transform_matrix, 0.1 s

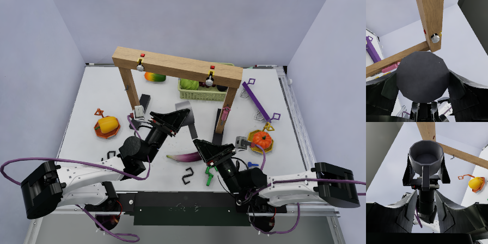R 139 -39 291, 78 50 37, 41 5 -91, 34. L 223 10 332, 80 -50 34, -41 -4 91, 78. Camera -172 21 944, 51 -1 -86, 0 -100 1
right matrix: 0.477 0.405 0.780 0.139 -0.863 0.051 0.502 -0.039 0.163 -0.913 0.374 0.291; gripper: 0.034
left matrix: 0.444 -0.412 0.796 0.223 0.863 -0.041 -0.503 0.010 0.240 0.910 0.337 0.332; gripper: 0.078

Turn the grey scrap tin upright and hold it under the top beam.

right matrix: 0.502 0.408 0.762 0.145 -0.847 0.056 0.528 -0.031 0.173 -0.911 0.374 0.294
left gripper: 0.036
